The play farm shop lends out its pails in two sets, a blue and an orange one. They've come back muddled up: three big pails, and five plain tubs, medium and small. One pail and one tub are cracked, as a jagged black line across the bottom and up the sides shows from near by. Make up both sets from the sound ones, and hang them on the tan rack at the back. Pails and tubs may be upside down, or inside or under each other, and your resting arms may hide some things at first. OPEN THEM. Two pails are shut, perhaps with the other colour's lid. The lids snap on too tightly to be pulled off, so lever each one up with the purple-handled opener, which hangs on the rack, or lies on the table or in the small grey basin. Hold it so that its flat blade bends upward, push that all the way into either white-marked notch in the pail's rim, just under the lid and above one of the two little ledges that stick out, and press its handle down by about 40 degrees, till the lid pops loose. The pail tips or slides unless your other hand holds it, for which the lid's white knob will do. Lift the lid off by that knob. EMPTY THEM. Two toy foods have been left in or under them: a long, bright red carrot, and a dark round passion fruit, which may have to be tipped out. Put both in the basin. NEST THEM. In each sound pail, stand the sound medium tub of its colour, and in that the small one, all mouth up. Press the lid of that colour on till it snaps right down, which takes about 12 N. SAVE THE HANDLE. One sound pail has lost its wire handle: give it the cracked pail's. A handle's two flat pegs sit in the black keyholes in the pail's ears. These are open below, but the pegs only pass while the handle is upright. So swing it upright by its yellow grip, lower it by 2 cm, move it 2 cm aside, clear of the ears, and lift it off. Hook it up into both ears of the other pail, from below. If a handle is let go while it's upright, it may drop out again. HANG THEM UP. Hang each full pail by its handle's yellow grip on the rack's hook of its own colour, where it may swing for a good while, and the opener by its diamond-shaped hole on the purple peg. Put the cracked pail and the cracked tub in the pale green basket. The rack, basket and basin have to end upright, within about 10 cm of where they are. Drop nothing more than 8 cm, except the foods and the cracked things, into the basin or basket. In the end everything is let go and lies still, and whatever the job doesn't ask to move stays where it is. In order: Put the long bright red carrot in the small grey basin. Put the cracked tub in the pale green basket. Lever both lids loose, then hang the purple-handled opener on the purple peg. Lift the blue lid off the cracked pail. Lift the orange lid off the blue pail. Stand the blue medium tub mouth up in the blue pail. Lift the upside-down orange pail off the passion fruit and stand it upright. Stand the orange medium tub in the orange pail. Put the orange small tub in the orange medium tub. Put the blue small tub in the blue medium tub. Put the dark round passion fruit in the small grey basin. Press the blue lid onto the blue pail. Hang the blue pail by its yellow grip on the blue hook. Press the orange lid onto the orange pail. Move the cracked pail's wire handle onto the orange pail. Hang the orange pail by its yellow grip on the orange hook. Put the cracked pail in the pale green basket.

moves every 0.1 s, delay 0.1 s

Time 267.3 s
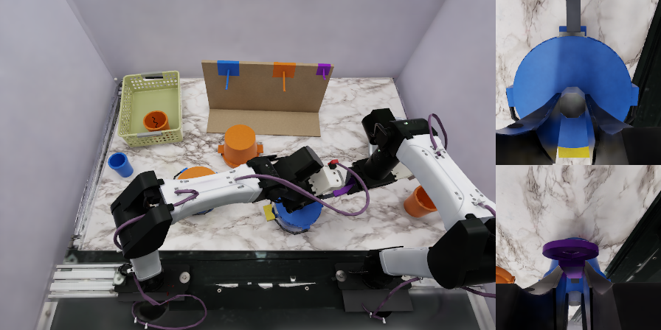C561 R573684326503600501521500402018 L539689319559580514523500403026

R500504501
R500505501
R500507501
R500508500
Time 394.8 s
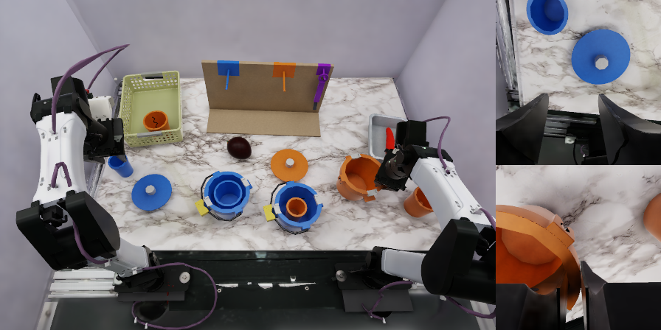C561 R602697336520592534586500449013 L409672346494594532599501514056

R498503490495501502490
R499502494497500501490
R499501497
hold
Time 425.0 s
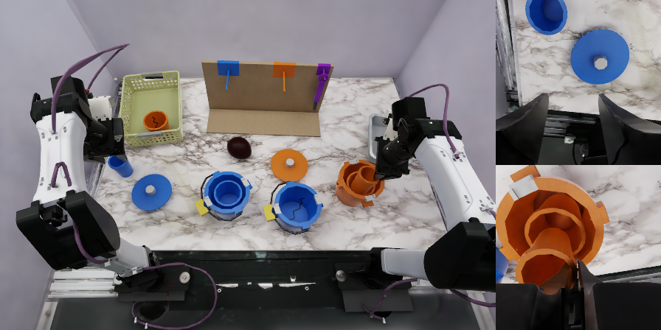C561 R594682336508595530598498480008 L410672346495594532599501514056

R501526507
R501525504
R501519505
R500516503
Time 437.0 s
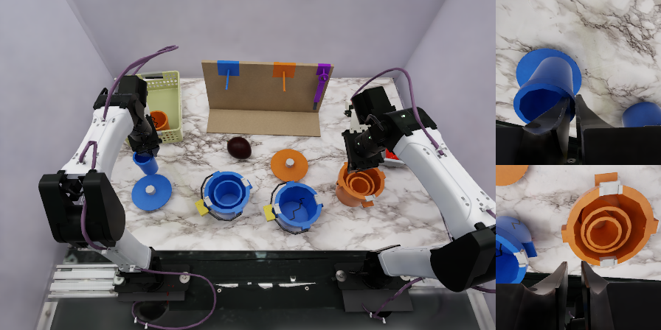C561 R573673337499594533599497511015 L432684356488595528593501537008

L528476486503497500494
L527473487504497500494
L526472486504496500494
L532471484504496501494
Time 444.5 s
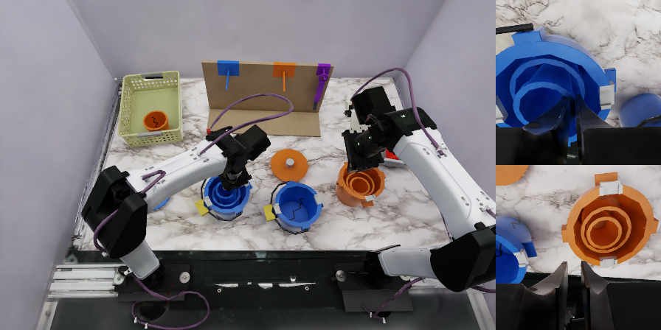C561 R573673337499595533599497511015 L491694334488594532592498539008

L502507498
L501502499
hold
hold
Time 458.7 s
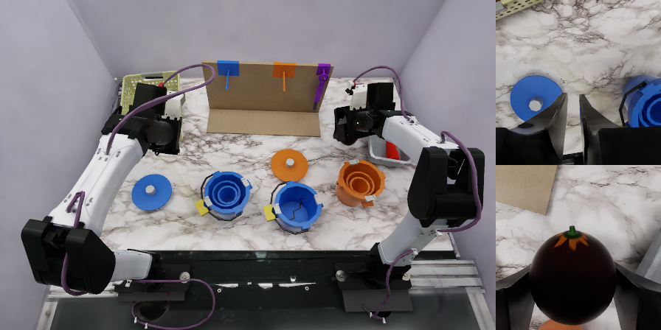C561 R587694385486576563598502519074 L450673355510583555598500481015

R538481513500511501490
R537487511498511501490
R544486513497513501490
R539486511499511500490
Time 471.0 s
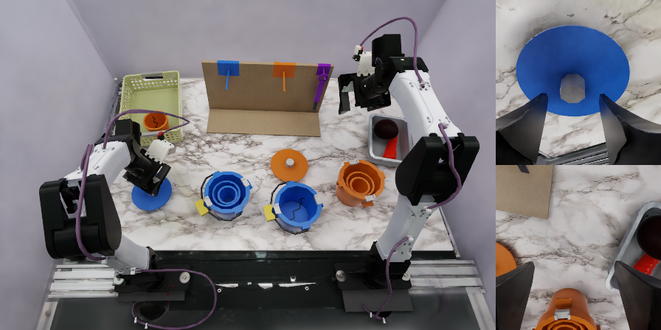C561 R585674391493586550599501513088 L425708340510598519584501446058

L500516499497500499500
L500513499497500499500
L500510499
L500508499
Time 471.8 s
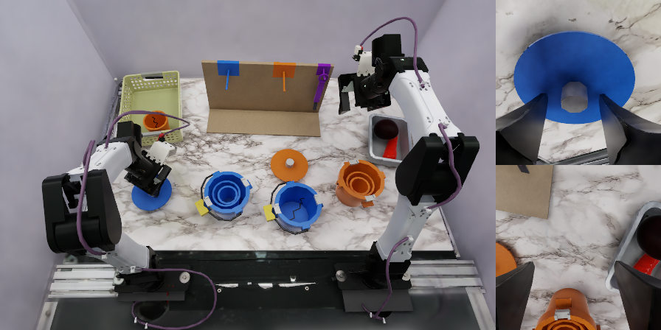C561 R585674391493586550599501513088 L424711340510598517585500447058

L501502499
hold
hold
hold
L500500500500501500460
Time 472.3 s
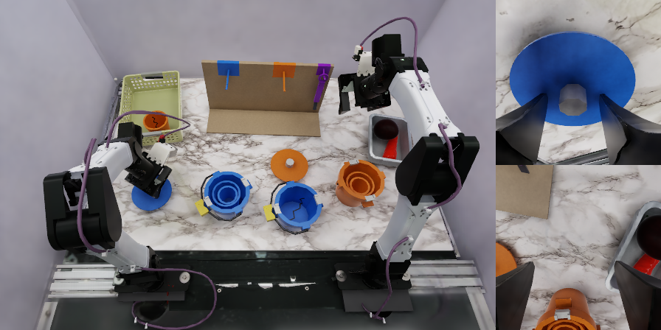C561 R585674391493586550599501513088 L424712340511598516585500447058

L500500500500501500460
L500500500500501500460
L500500500500501500475
L500500500500501500475
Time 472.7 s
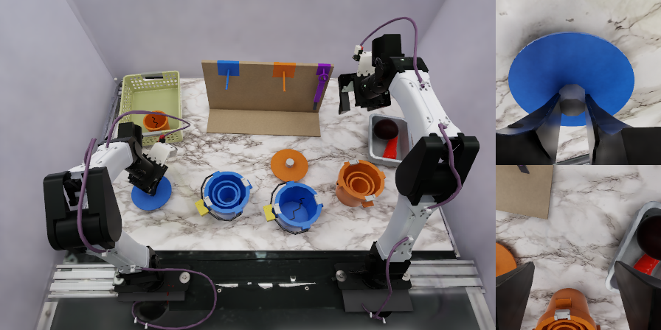C561 R585674391493586550599501513088 L425712340511598516584499446026

L500500500500501500475
hold
hold
hold
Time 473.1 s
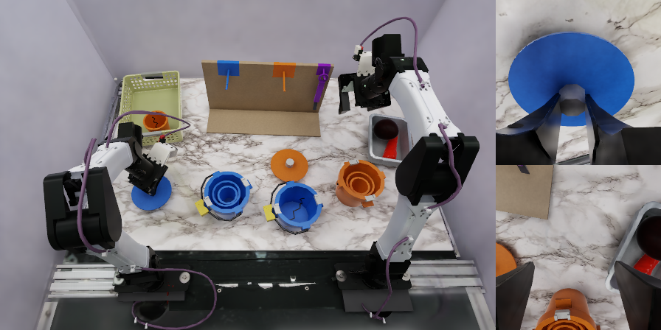C561 R585674391493586550599501513088 L425712340511598516584500446026

hold
L500496500
L500493500
L500487500
L500482500
L505467500
L510453502501501501490
L523439502503503501490
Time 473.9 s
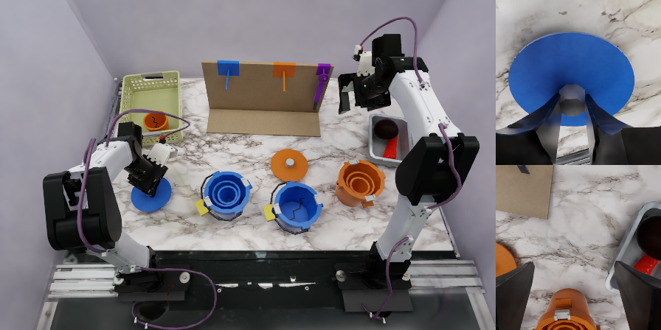C561 R585674391493586550599501513088 L425709338512599513584497445026

L536432499503504501490
L548433492502504500490
L551437487500502501490
L553442484498500501490
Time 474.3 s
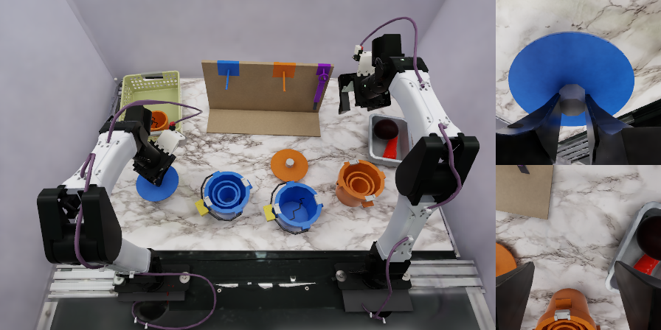C561 R585674391493586550599501513088 L438692340514598516578499437026

L553445483498499502490
L548453484499498502490
L542461484499496502490
L535468486499495503490
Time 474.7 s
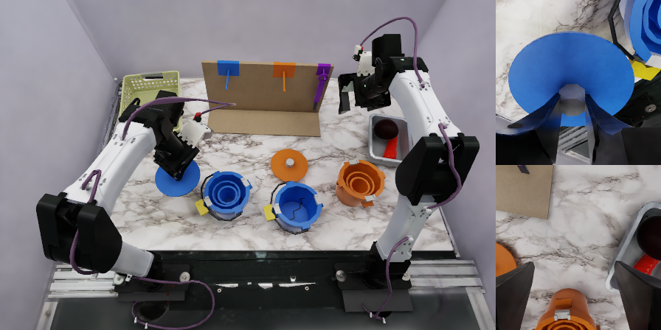C561 R585674391493586550599501513088 L456679337516598514573498432026

L522476490499494503490
L520487493500495503490
L517497495500495503490
L519500496501497503490
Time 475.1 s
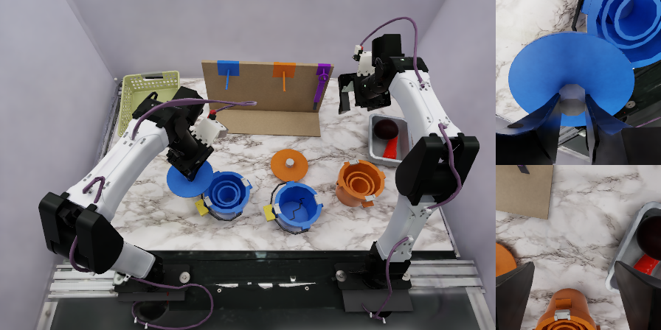C561 R585674391493586550599501513088 L464675334515598513573497432026

L518501498502498502490
L515500500503497502490
L512499503503497501490
L509499504503496501490
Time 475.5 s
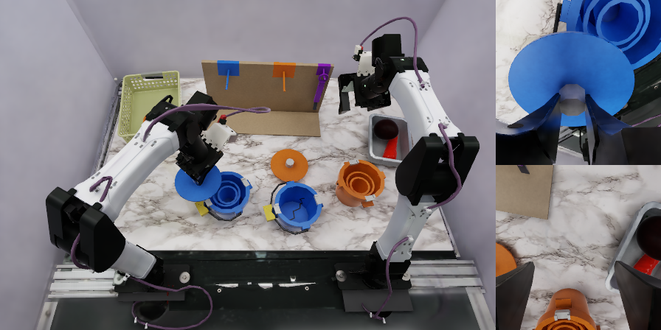C561 R585674391493586550599501513088 L469677332515598511572497431026

L506502504503497501490
L505503505504497501490
L504505504504498501490
L503507503503498502490
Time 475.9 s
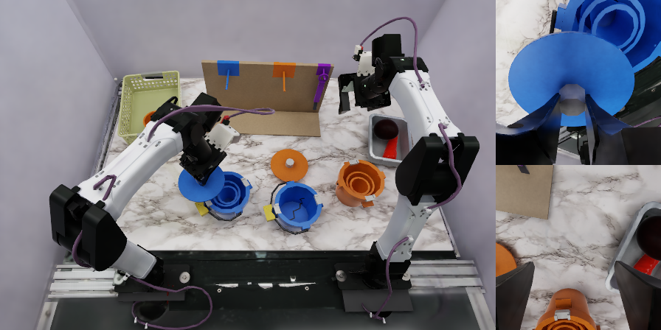C561 R585674391493586550599501513088 L471678332515598511572497431026

L502505503503498502490
L502502504503497502490
L501500504503497501490
L501499503503497501490
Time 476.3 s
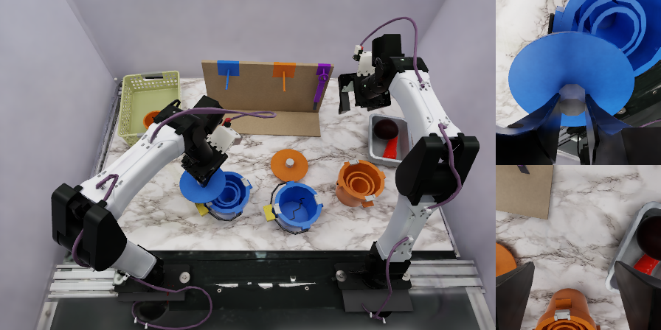C561 R585674391493586550599501513088 L471679332515598511572497431026

L501499503503498502490
L500499502503497502490
L500499502502498501490
hold
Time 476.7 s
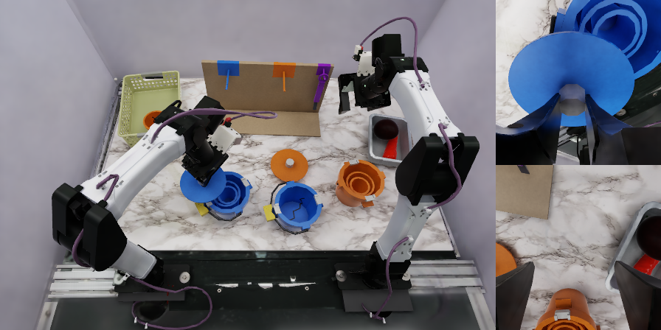C561 R585674391493586550599501513088 L471680333514598513573499432026

hold
hold
hold
hold
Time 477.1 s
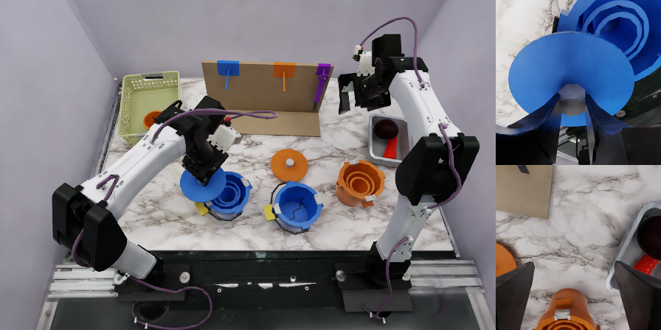C561 R585674391493586550599501513088 L471680333513598514574500433026

hold
L507499499501500499490
L513499497
L524500495503500498490
L531500495503500497490
L525500497503499498490
L523501499503498498490
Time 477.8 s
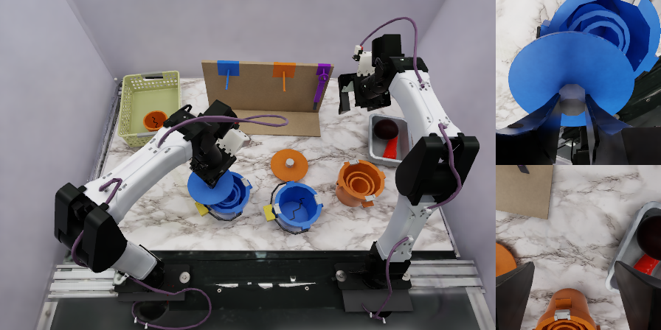C561 R585674391493586550599501513088 L479679330516598516572500431026

L520501500502498498490
L520502501502498498490
L519502501
L515501502
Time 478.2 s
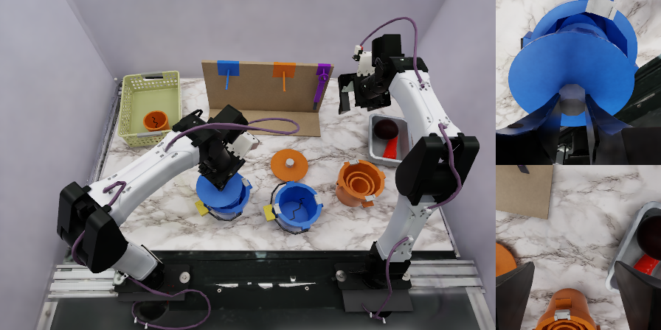C561 R585674391493586550599501513088 L484680329517597517573499432026

L512502503502499499490
L511503504
L510505504503499499490
L509506503
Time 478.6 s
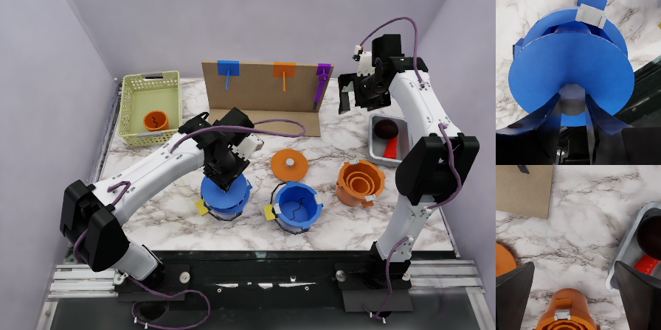C561 R585674391493586550599501513088 L486680329518597519573500432026

L506508503
L504509502
L502507502
L502506502
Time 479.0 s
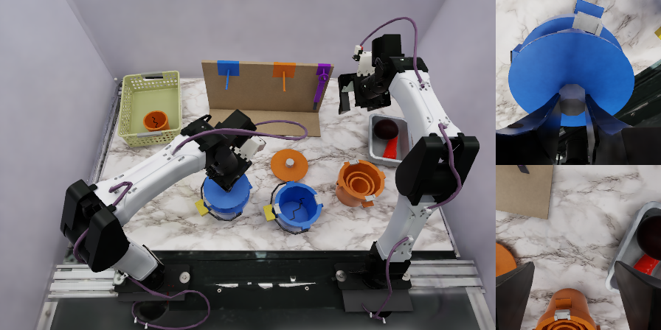C561 R585674391493586550599501513088 L487682329518596520574500433026

L502504502
L503503502
L502503502
L502503502
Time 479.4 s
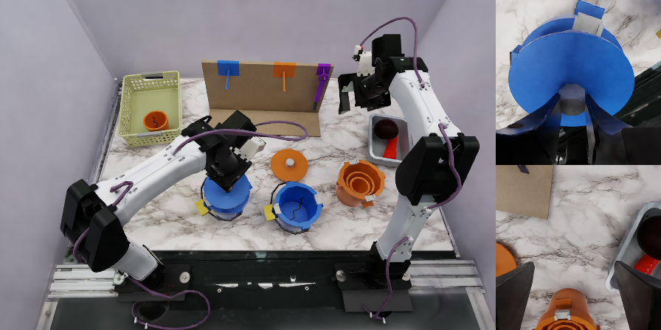C561 R585674391493586550599501513088 L487682329518596520574500433026

L502503501
L501502501
hold
hold
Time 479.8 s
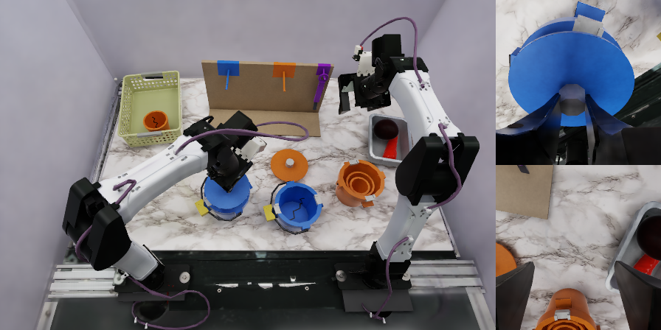C561 R585674391493586550599501513088 L488683330517597520574500433026

hold
L500501500
L500503500
L500505500
L500508499
L499507499
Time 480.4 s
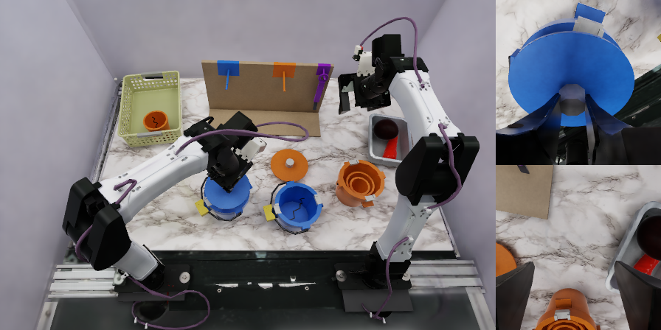C561 R585674391493586550599501513088 L488684330517597520574500433026

L499506498
L498503498
L498501497
L498500498
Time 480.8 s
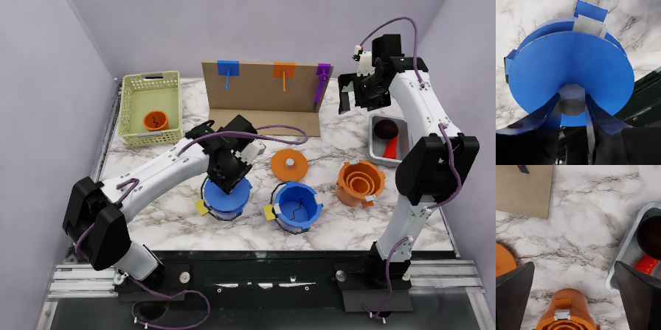C561 R585674391493586550599501513088 L487687329517597519574500433026

L499500498
L499501498
L499503498
L500502498
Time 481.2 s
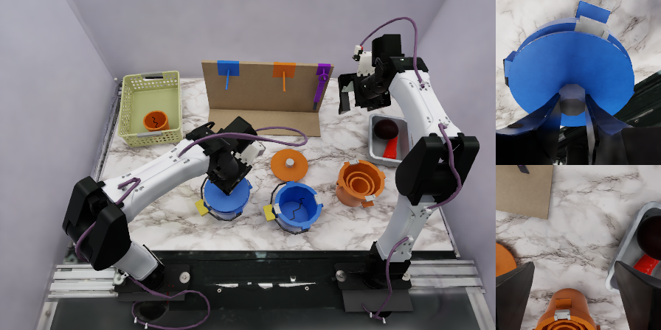C561 R585674391493586550599501513088 L487688330516597520574501433026

L500502498
L500502498
L500502498
L500501498
L500501498
L500501498
L500501498
L500501498
L499501498
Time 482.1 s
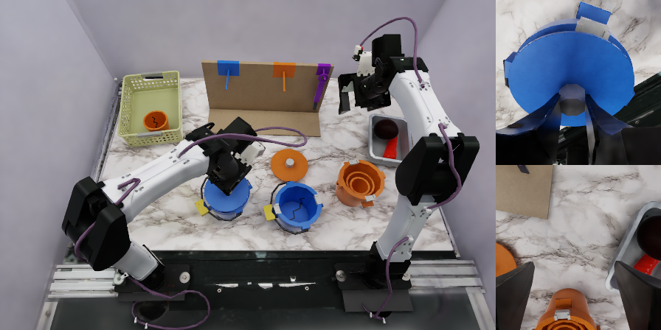C561 R585674391493586550599501513088 L487688330517597520574501433026

L498505497497501501490
L496509495495500503490
L494516492491500507490
L491523489487500510490
L489527487485500513490
L487527485484501514490
L485526484485501513490
L484527483486501512490
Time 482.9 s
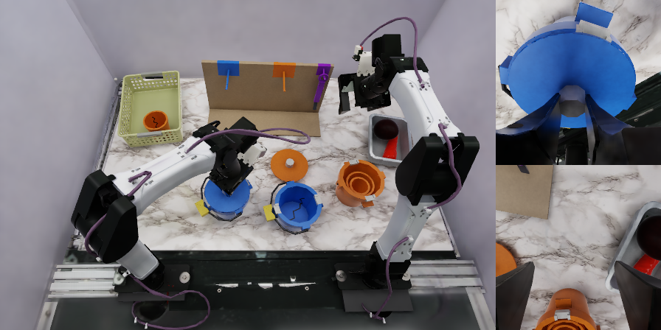C561 R585674391493586550599501513088 L487690330512598515574501433026

L483528482487501512490
L483529481486501512490
L482531480486501512490
L481532479485501513490
L480534478485501513490
L479535477484501514490
L478536476484501514490
L477537475483501514490
L483526481487501511490
L489516487491501507490
L494506493495501503490
L500496500499501500490
L500492500
L500489500
L500488500
L500486500
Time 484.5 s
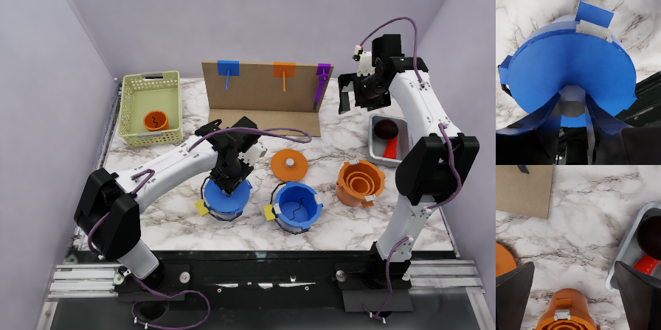C561 R585674391493586550599501513088 L487690330512598514574501433026

L500486500
L500486500
L501487500
L501487501
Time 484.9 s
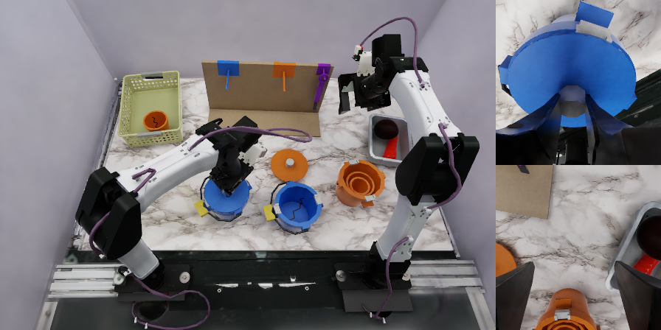C561 R585674391493586550599501513088 L487690329510599513574501433026

L502487501
L502489501
L501493500
L499497499
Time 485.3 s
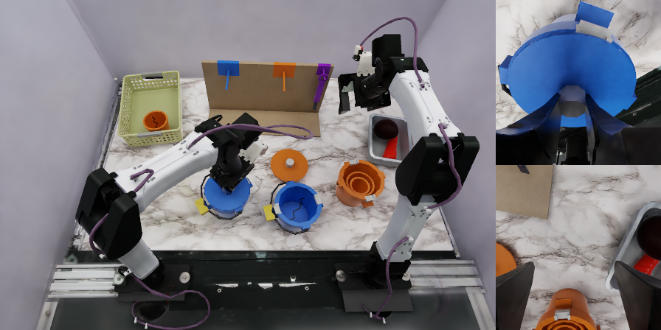C561 R585674391493586550599501513088 L488687330511598514574501433026

L499499498
hold
hold
L501499502
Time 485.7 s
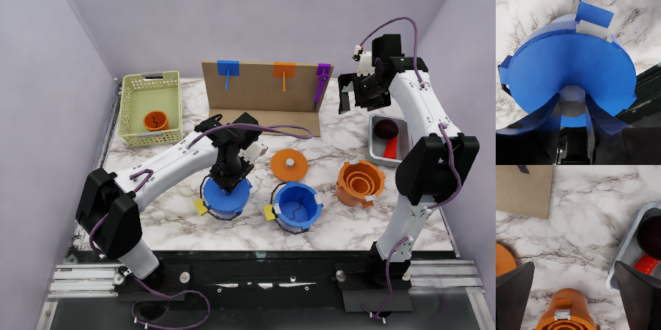C561 R585674391493586550599501513088 L487687329511599512574500433026

L501499502
L501501502
L501502502
L501505501
L501508501
L501509502
L500510501
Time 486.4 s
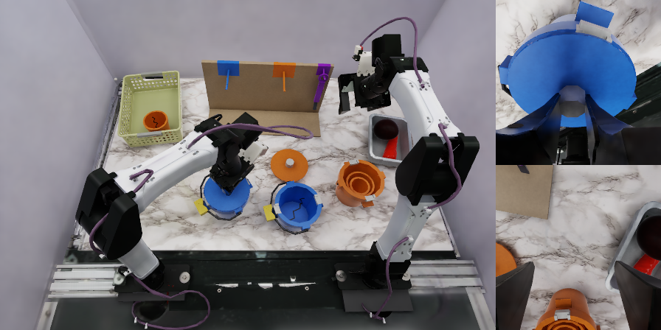C561 R585674391493586550599501513088 L488687329511598513573500432026

L499510500
L498510499
L498510498
L498510498
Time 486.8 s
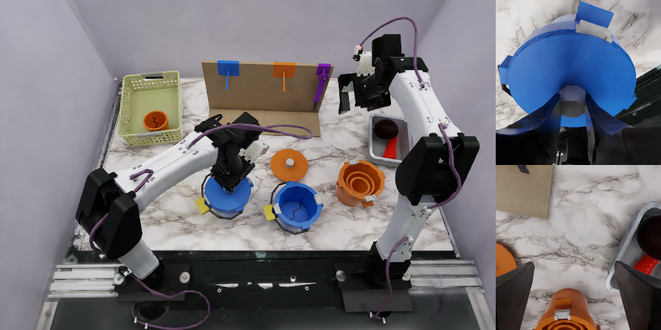C561 R585674391493586550599501513088 L488687330512598514573500432026

L498508498
L499504499
hold
hold
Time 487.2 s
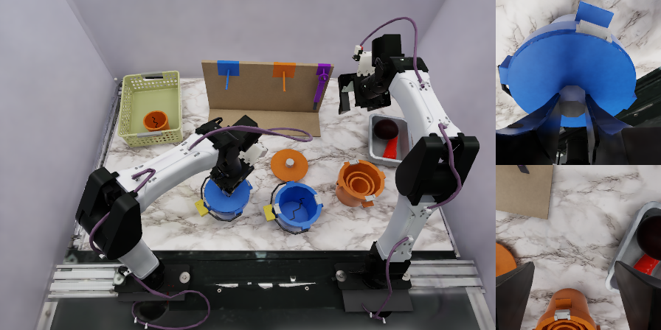C561 R585674391493586550599501513088 L487689329512598513573500432026

hold
hold
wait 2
L499500499500499500525
L499500499500499500525
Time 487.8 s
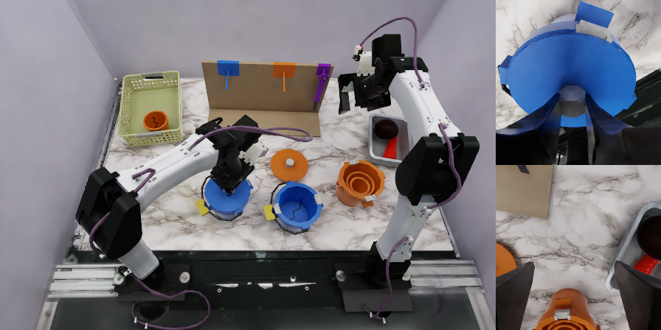C561 R585674391493586550599501513088 L488689330512598513573500432026

L499500500500499500524
hold
hold
hold
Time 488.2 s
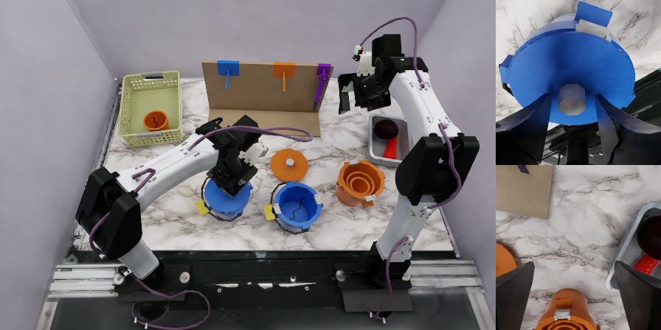C561 R585674391493586550599501513088 L488689329512598513574500432050

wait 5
L500496499
L500492500
L500485500
L499478500
L499470500503502496521
L499463501507504492521
L493465496510506487515
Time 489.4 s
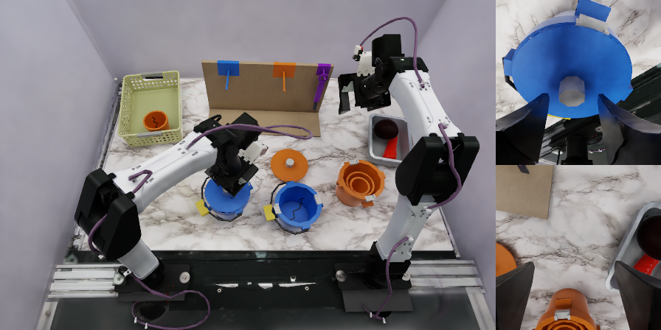C561 R585674391493586550599501513088 L487685329514598515574500432069

L489469494513509484500
L483482490514511482500
L483492490515513482500
L486499493516514481500
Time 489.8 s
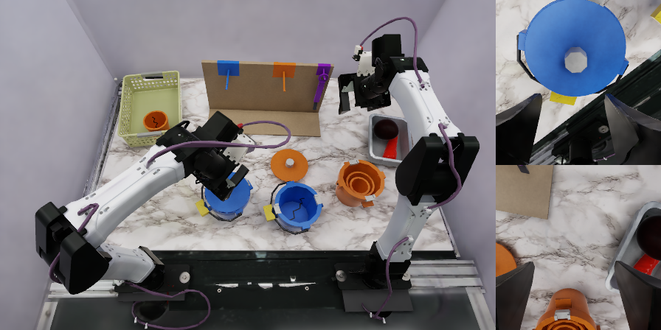C561 R585674391493586550599501513088 L480677325530592526571497429070

L489501496517514480500
L491503498518515479500
L492504499519515479500
L496505500519516480500
